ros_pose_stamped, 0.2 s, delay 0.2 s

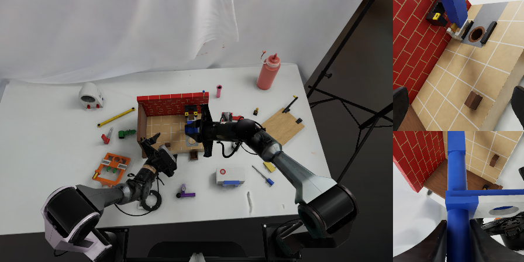R 334 8 224, 34 74 -59, -83 -5 -55, 20. L 325 102 103, 82 -31 -48, -57 -54 -62, 100. Camera -7 -10 940, 42 0 -91, -3 -100 -1
right_pose: {position: {x: 0.3339, y: 0.0080, z: 0.2243}, orientation: {x: -0.720, y: 0.524, z: 0.088, w: 0.446}}
right_gripper: {position: 0.0198}
left_pose: {position: {x: 0.3245, y: 0.1022, z: 0.1026}, orientation: {x: -0.721, y: 0.470, z: -0.499, w: 0.107}}
left_gripper: {position: 0.0998}

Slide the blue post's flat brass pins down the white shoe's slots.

right_pose: {position: {x: 0.3441, y: 0.0065, z: 0.2135}, orientation: {x: -0.716, y: 0.532, z: 0.088, w: 0.444}}
right_gripper: {position: 0.0000}
left_pose: {position: {x: 0.3246, y: 0.1022, z: 0.1026}, orientation: {x: -0.721, y: 0.469, z: -0.499, w: 0.107}}
